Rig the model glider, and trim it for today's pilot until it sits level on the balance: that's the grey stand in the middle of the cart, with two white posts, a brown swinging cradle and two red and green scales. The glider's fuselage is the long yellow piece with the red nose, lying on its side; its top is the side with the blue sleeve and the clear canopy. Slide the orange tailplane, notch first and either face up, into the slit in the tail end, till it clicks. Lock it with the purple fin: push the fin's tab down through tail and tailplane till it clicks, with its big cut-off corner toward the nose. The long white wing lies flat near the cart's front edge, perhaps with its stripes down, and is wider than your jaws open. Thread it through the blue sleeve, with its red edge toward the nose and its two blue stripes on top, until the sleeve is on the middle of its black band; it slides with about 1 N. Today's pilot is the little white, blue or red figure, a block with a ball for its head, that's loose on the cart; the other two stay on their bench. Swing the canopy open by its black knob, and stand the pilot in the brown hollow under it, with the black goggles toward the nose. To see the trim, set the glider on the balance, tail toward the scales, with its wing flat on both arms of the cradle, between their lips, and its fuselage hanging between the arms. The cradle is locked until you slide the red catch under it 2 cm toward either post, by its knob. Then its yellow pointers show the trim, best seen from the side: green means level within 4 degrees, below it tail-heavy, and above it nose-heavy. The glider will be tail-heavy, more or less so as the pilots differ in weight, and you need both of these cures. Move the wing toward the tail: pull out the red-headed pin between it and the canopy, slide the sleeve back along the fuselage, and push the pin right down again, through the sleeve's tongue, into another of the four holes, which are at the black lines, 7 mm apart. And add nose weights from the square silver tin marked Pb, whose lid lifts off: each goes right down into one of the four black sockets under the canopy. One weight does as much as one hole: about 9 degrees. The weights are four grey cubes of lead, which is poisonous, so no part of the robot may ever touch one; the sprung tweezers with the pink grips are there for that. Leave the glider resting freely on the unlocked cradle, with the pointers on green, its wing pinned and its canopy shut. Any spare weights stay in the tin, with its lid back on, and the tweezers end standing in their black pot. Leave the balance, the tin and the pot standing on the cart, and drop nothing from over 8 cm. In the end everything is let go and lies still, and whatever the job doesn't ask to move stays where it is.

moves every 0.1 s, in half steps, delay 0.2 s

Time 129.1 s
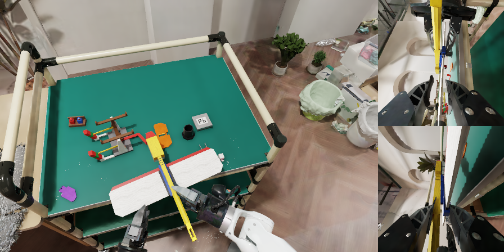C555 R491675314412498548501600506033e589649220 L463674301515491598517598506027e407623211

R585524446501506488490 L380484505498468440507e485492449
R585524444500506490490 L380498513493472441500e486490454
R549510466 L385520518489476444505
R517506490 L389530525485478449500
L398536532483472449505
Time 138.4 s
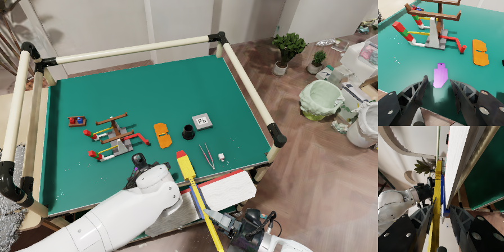C555 R510679301414504551508600506033e603641208 L465682326482578561586483547048e420614236

L524454389524532450500
L530460390520528443495
L535466393517526438500e446466354
L544480401511522435495e470476382
L553496406508518432500
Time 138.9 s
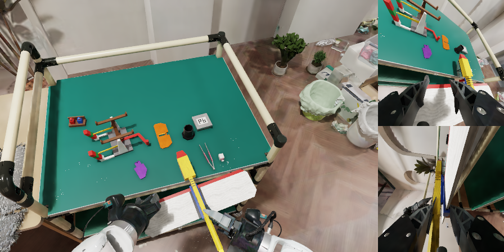C555 R510679301414504551508600506033e603641208 L475671302534560573575437517043e399609209

L569510418507512434500
L577526424507508436500
L594534434510504439500
L598542443509500445500
L605542447509500445494
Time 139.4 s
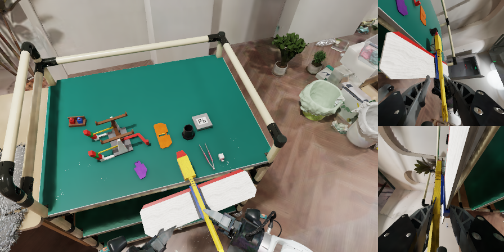C555 R510679301414504551508600506033e603641208 L494671282568518571526403500040e401615194

L605542449509500445494
L561532469503500470500e564572490
L521518490499500494500e524524487
L494502507
L499500504
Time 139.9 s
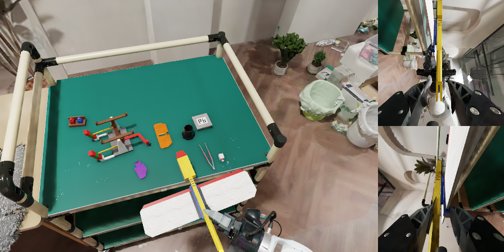C555 R510679301414504551508600506033e603641208 L513679272569490571491401494034e414635195

L499498504
L499498504
hold
hold
hold
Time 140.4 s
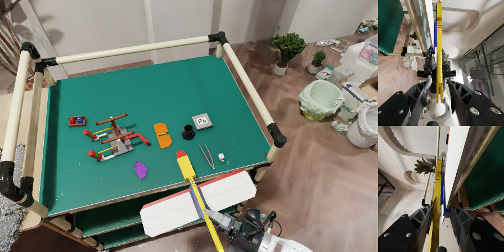C555 R510679301414504551508600506033e603641208 L513679272569490571491401494034e415636195

L513498513
L523496524
L525492524
L520496521498500500500
L515498516
L511498513
L509498512
